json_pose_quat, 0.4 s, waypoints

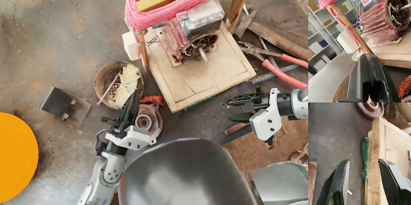R 146 -174 87, 23 75 -62, 86 13 49, 33. L 239 24 116, 79 -61 4, -50 -68 -54, 0. Camera 114 22 670, 18 -6 -98, -31 -95 0
{"right": {"position": [0.146, -0.174, 0.087], "rotation": [0.128, -0.507, -0.742, -0.419], "gripper": 0.033}, "left": {"position": [0.239, 0.024, 0.116], "rotation": [0.033, 0.566, -0.398, 0.721], "gripper": 0.000}}

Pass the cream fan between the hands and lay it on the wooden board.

{"right": {"position": [0.145, -0.174, 0.087], "rotation": [0.129, -0.507, -0.742, -0.419], "gripper": 0.034}, "left": {"position": [0.242, 0.025, 0.108], "rotation": [0.031, 0.566, -0.401, 0.719], "gripper": 0.041}}
